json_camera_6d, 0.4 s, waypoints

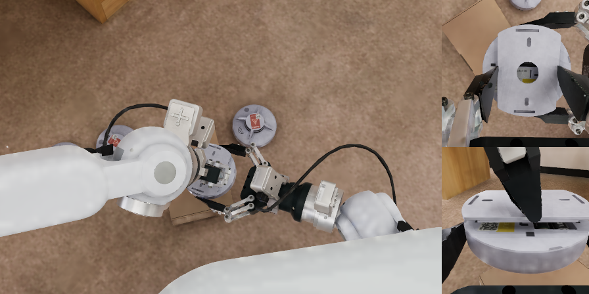R -29 43 1009, -92 -28 27, 35 -89 28, 97. L -24 35 978, 21 8 97, 93 30 -22, 60. Camera 1192, 0 -30 -95
{"right": {"position": [-0.029, 0.043, 1.009], "rotation": [-0.163, -0.353, -0.922, 0.354, -0.893, 0.279], "gripper": 0.097}, "left": {"position": [-0.024, 0.035, 0.978], "rotation": [0.306, -0.952, 0.008, 0.928, 0.296, -0.225], "gripper": 0.060}}

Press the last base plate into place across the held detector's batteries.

{"right": {"position": [-0.029, 0.043, 1.010], "rotation": [-0.164, -0.353, -0.921, 0.354, -0.892, 0.279], "gripper": 0.056}, "left": {"position": [-0.024, 0.036, 0.980], "rotation": [0.306, -0.952, 0.022, 0.923, 0.291, -0.252], "gripper": 0.019}}
